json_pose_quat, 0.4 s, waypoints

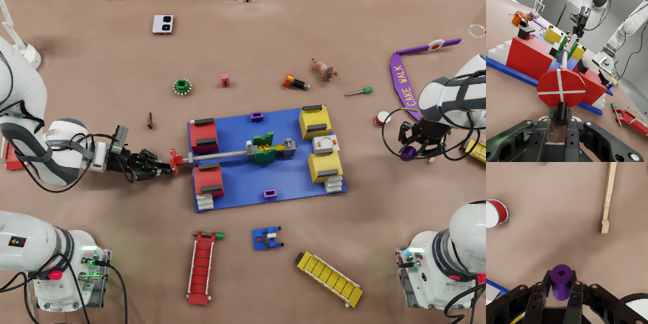R 296 -481 74, -24 17 -96, -60 -80 1, 33. L 255 268 33, -8 -93 -35, -85 -12 51, 17. Camera -94 15 1027, 35 1 -94, 1 -100 -1
{"right": {"position": [0.296, -0.481, 0.074], "rotation": [0.041, -0.938, 0.314, 0.143], "gripper": 0.033}, "left": {"position": [0.255, 0.268, 0.033], "rotation": [0.513, 0.706, -0.420, 0.250], "gripper": 0.017}}

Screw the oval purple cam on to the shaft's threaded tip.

{"right": {"position": [0.306, -0.433, 0.136], "rotation": [0.001, -0.989, 0.060, 0.132], "gripper": 0.000}, "left": {"gripper": 0.000}}
